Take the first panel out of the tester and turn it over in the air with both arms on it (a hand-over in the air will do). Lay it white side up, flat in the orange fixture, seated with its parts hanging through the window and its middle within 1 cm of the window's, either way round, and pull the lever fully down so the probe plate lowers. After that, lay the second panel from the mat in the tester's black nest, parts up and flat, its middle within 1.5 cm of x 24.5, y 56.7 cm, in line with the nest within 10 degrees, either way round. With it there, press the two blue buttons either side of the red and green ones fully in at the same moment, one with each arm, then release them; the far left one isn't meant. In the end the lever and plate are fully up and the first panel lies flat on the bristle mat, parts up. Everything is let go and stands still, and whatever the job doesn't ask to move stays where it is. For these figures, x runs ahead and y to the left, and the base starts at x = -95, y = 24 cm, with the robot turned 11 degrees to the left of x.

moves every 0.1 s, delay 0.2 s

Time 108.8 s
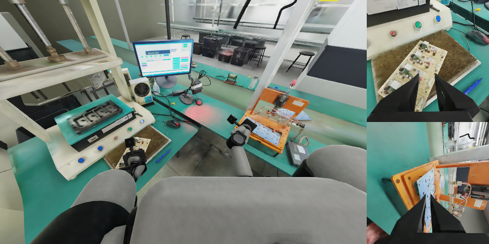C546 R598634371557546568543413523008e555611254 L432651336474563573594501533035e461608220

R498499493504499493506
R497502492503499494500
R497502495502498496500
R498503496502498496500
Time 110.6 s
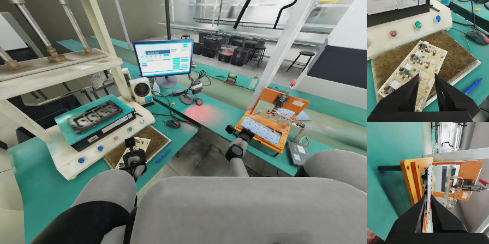C546 R599639366563522574520403512012e555612249 L432651336474563573594501533035e461608220

R503502506
R503501505502500499500
R503499507503500498500
R503499505
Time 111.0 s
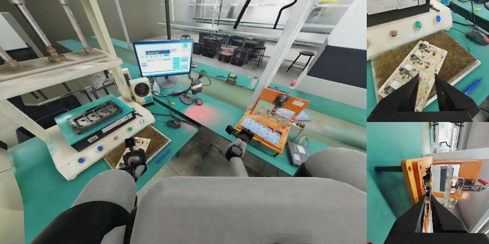C546 R601640368564518574517402509012e555612252 L432651336474563573594501533035e461608220

R502499505
R502499505502500500500
R502499504502501500488
R500499502501501500488
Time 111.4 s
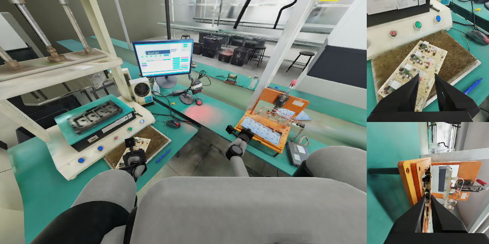C546 R602640370565515575515401507012e555611254 L432651336474563573594501533035e461608220

R498501502
R498501501
R498501501
R498501501
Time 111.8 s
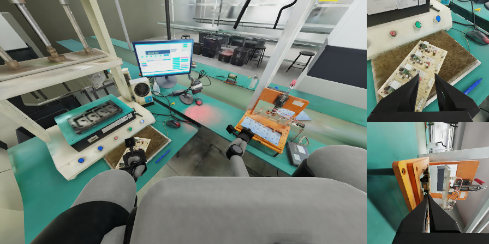C546 R603639370565512575514401504002e555611255 L432651336474563573594501533035e461608220

R498501501
R498501501
R498501501
R498501501
R499501501
hold
R499499501
R499498501500500502499
R500495501502500504499
R501494500502500505499
R500491501503500505499
R500489501504501504499
R499488502505501503499e490499501
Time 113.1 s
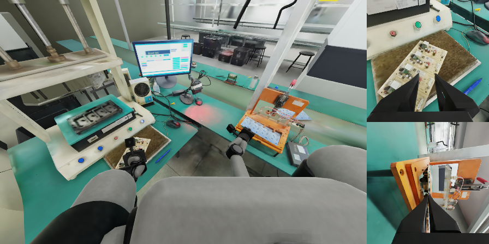C546 R603639370565515574518402504002e555611255 L432651336474563573594501533035e461608220

R497488502504501502498e489499501
R496489503503500501498
R497489502
R498489502503500499498
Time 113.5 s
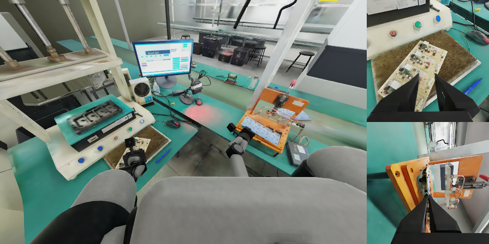C546 R603639370565517574523403501003e552611255 L432651336474563573594501533035e461608220

R497493502
R497495501
R497495501
R497495501
